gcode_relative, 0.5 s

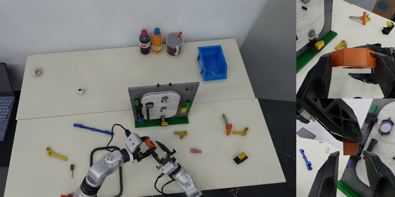R 295 0 147, 72 62 32, 51 -78 37, 30. L 301 14 170, 40 -83 -38, -85 -49 18, 47. Camera 79 22 1017, 44 -2 -90, -8 -100 -2

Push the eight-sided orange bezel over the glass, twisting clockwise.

T1 G91 G1 X1.2 Y2.0 Z1.2 A0.0 B0.0 C0.0 S31.0
T2 G91 G1 X0.0 Y0.0 Z0.0 A0.0 B0.0 C0.0 S34.0
